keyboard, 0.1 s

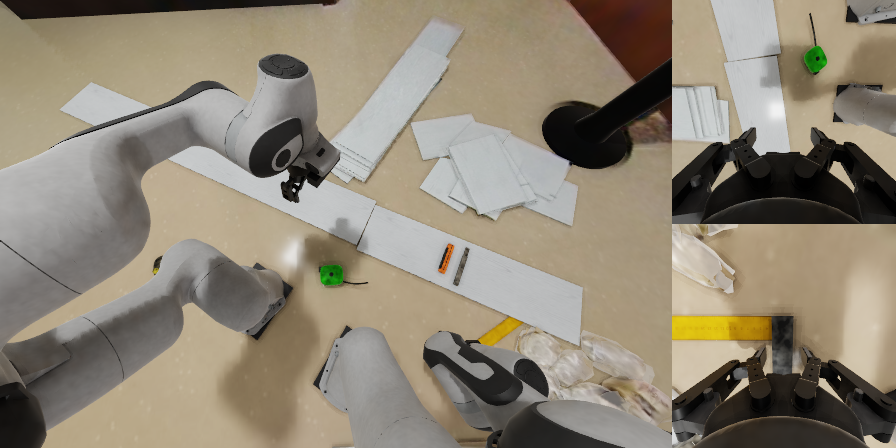R 374 811 -165, 2 100 -7, -87 -2 -50, 55. L -86 542 297, -4 100 -5, -55 -6 -84, 85. Camera 830, 0 94 33, 100 0 0

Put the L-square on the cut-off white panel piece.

-
